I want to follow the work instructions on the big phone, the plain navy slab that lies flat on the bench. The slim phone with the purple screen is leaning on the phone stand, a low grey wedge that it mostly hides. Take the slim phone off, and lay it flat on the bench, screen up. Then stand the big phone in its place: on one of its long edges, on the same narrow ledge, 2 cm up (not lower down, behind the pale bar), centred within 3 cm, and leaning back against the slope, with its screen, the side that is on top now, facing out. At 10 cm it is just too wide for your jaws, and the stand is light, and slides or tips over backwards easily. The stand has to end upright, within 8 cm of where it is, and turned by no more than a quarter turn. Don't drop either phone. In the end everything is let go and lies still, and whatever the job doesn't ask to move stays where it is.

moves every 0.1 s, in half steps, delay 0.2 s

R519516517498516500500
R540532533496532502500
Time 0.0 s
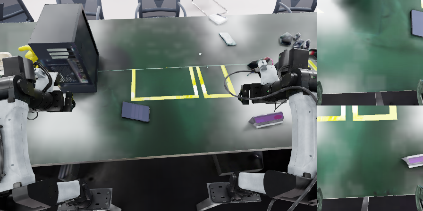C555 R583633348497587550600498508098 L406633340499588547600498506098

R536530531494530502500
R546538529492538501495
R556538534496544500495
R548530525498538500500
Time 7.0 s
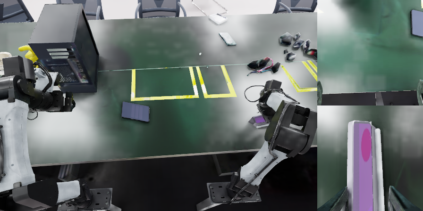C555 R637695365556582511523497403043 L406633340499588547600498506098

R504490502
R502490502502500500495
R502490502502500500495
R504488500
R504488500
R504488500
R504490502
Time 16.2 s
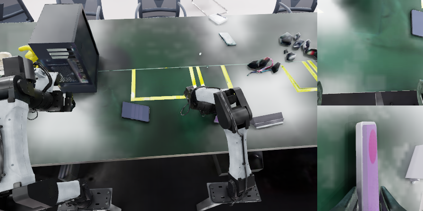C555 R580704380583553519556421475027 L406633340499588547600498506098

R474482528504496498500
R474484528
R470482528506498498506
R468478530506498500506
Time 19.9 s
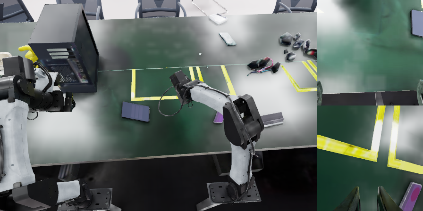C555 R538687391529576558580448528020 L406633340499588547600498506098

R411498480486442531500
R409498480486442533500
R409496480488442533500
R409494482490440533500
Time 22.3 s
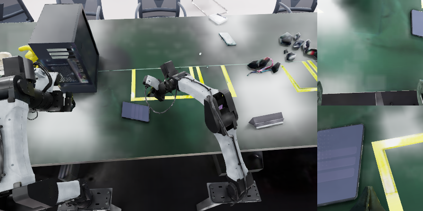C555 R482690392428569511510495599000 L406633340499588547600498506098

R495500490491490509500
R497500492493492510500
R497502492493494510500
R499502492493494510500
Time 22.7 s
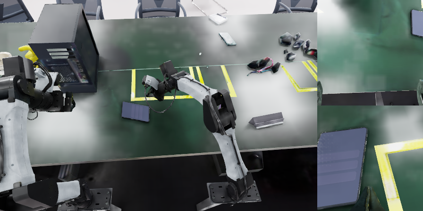C555 R481689391427568509507495600000 L406633340499588547600498506098

R498504494493496508500
R500506496496498506500
R500504498
R502506496
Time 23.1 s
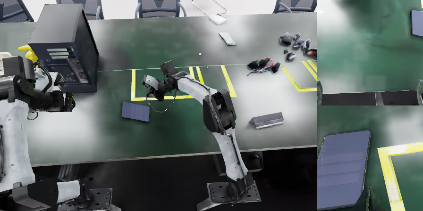C555 R480689391425566506505497600000 L406633340499588547600498506098

R502508496
R504508496
R504508496
R502506498
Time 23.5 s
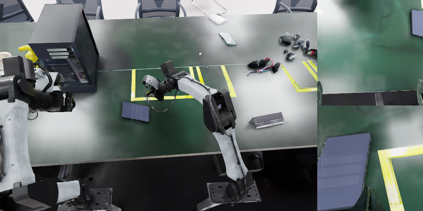C555 R480689391423564505505498600000 L406633340499588547600498506098

hold
hold
hold
R481518511
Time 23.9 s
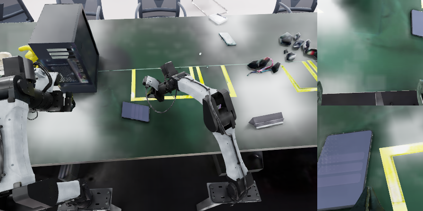C555 R480690390424565504505499600000 L406633340499588547600498506098

R461538519
R463536517
R457538517
R443526518
R434522519506498500500
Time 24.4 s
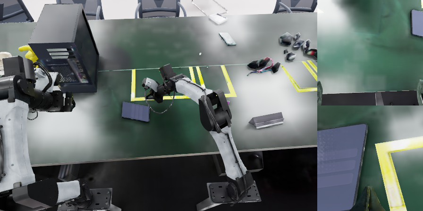C555 R479698393424565504506501600000 L406633340499588547600498506098

R439532512
R451534507
R460532503
R468518498
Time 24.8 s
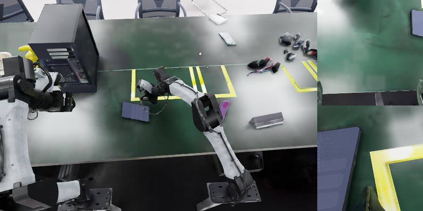C555 R471704396424565504505500600000 L406633340499588547600498506098

R472506494
R477502488
R481506481
R486506473
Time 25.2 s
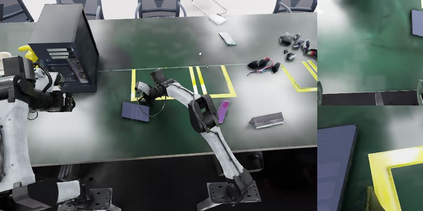C555 R468708396424564505505499600000 L406633340499588547600498506098

R488502467
R487502459498502496500
R485502455498502494500
R484502449496504494500
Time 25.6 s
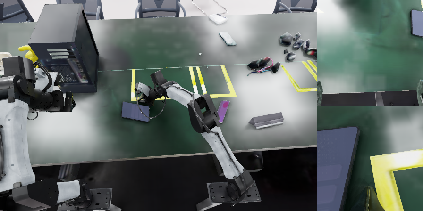C555 R467708395422563506506498600000 L406633340499588547600498506098

R484504447497504492500
R484504443497504492500
R482504437496504494500
R477504426494502494500
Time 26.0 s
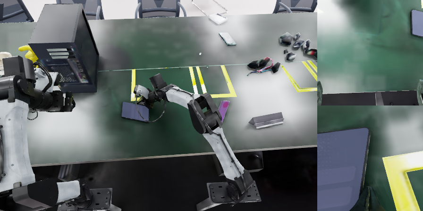C555 R467708391423563509508496600000 L406633340499588547600498506098

R474504418492500495500
R470504414490498495500
R468506410490498495500
R466506409490498495500
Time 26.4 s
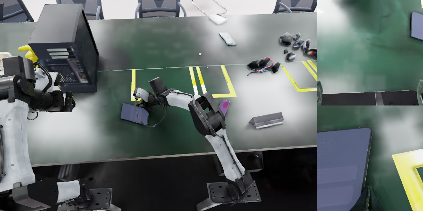C555 R467708387424563514513494599000 L406633340499588547600498506098

R466506409490498497500
R466504409490498497500
R468504410490498497500
R471502424492496497500
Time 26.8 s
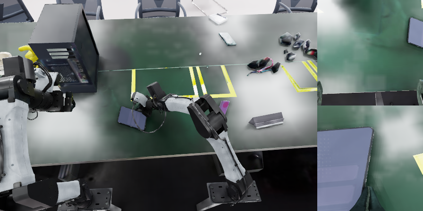C555 R465708380424564516516494599000 L406633340499588547600498506098

R477502434494496496500
R482502445494498496500
R484500445
R482502443494498498500
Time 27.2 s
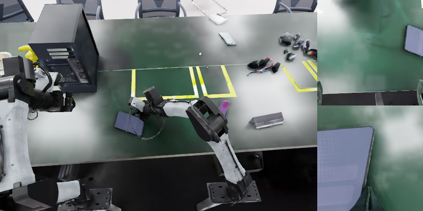C555 R462708373424564515516496599000 L406633340499588547600498506098

R480502440494496498500
R478502440494494498500
R478500436494494498500
R477502432494492498500
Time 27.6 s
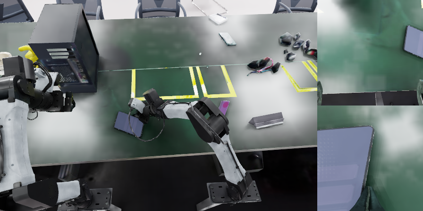C555 R463708371425564518519495598000 L406633340499588547600498506098

R476502436492492497500
R478502444492492497500
R485500457494492498500
R487500459494492498500
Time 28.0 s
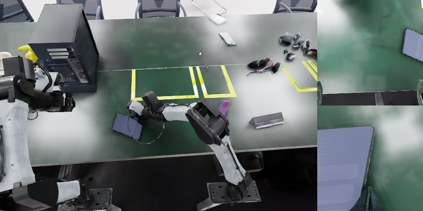C555 R461708368425564518519495598000 L406633340499588547600498506098

R487500459494492498500
R487500459494492498500
R487500461496494498500
R490500471496494500500
R495500488
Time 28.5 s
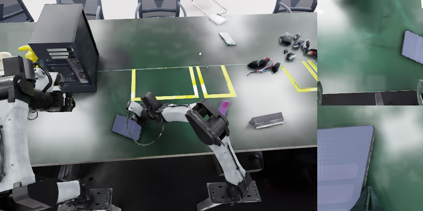C555 R460708366426565516518496598000 L406633340499588547600498506098

hold
R504500504
R504500504
R504500504
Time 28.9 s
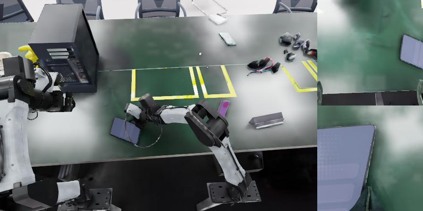C555 R459708362425565514516498599000 L406633340499588547600498506098

R504500504
R504500504
R504500504
R504500504
R502500506
R502500506
R498498496
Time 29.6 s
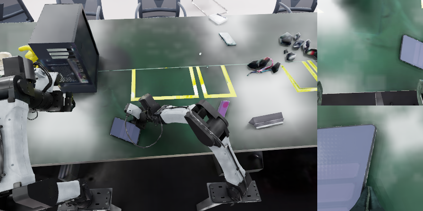C555 R459708362425565513515499599000 L406633340499588547600498506098

R495498486502504500500
R494498474502508500500
R488498465502512498500
R483498457502516496500
R479498454502516498500
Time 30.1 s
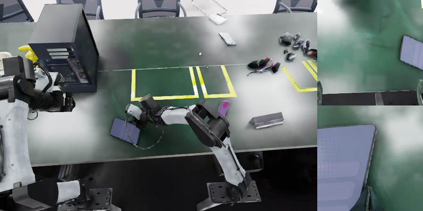C555 R460708360425564514517499598000 L406633340499588547600498506098

R477498454502518498500
R479498456502520498500
R479498456502522498500
R475498450500520498500
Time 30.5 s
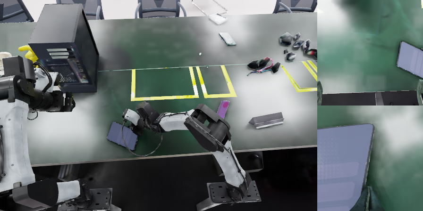C555 R457708354427565519524498597000 L406633340499588547600498506098

R472498446500516500500
R470498444500514500500
R472500444500512500500
R472498444500512502500
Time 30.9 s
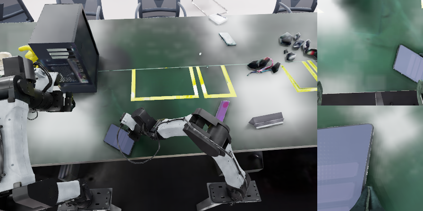C555 R455708349429566527533497594000 L406633340499588547600498506098

R470498444500510502500
R470496442500510502500
R473496450502512500500
R477496460502514500500
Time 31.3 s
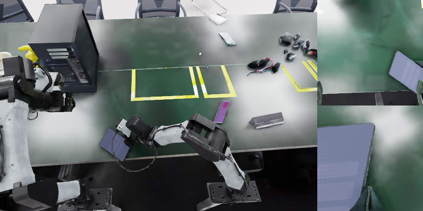C555 R451708340431566530538498592000 L406633340499588547600498506098

R482496471502512500500
R482496475502510500500
R480496473502508502500
R476496468
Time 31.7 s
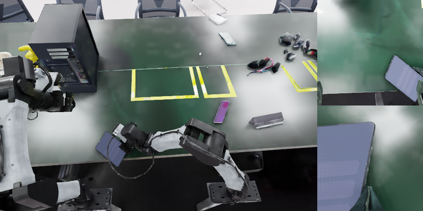C555 R449708335433566534543497590000 L406633340499588547600498506098

R474496464
R474496466
R471496462500498502500
R467496458
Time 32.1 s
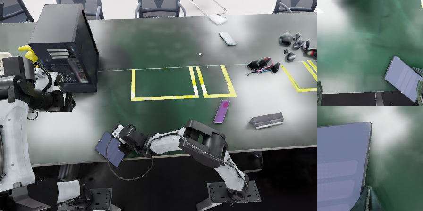C555 R449708335435566539548496588000 L406633340499588547600498506098

R467496460
R469496462498496504500
R470496470
R473496480
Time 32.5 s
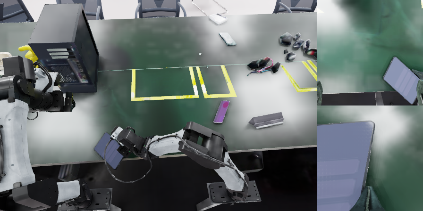C555 R448708332436566539549495587000 L406633340499588547600498506098

R475496484
R475496484
R475496484
R475496484
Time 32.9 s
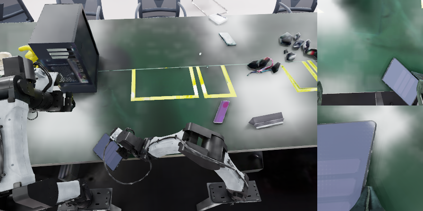C555 R448708331436566539549497587000 L406633340499588547600498506098

R475496484
R479496488
R486496499
R495496508
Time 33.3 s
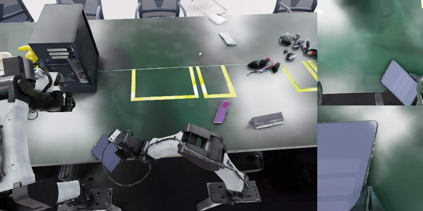C555 R446708328435566538548497588000 L406633340499588547600498506098

R497496510
R499496508
R499496508
R499496508
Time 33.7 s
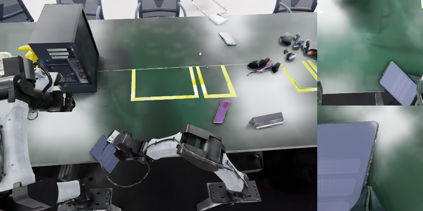C555 R445708328435566537547497588000 L406633340499588547600498506098

R499496508
R499496508
R502496506
R502496506
R502496506
R502498506
R502498504
R500498504
hold
R507498509
R515498517
R524500524
R534504530
R542504531
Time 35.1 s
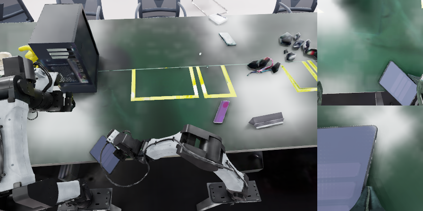C555 R444707329433565538547497588000 L406633340499588547600498506098

R542500525
R539480515
R544466507
R545432491517496491514
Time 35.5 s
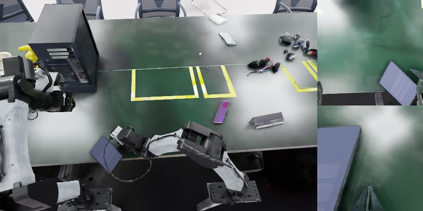C555 R447708333433565537548498588000 L406633340499588547600498506098

R544400479533492486509
R535396464547492485516
R528410448553490484509
R531444436556492476519
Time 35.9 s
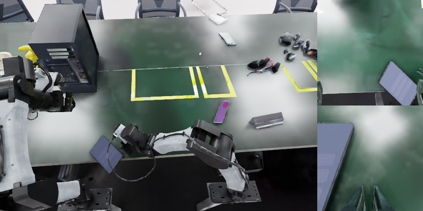C555 R452701333436565541546490588013 L406633340499588547600498506098

R536466438556496472514
R538470445558498474520
R538466447558498476514
R533464452560500476520
